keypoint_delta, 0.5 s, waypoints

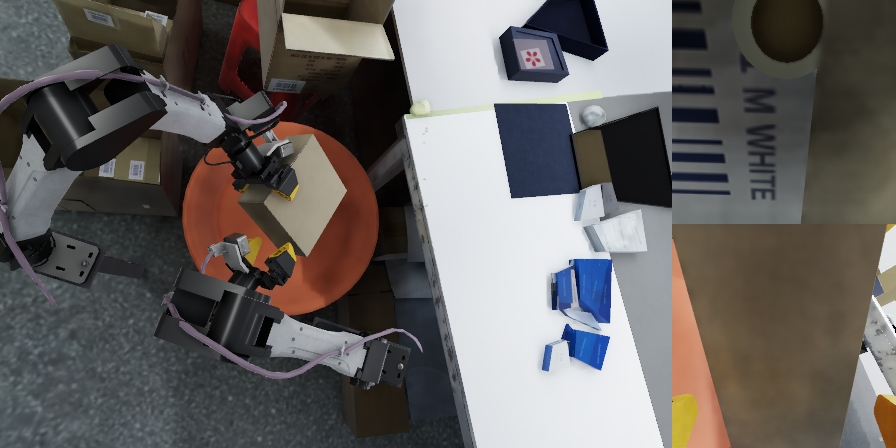R 52 865 107, 55 23 81, 62 -76 -21, 94. L 55 842 214, 58 62 -53, 63 -75 -18, 85. Camera 810, 22 96 18, 98 -22 0

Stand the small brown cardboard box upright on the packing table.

R503498515498500502496497506 L500500500496505501505495499
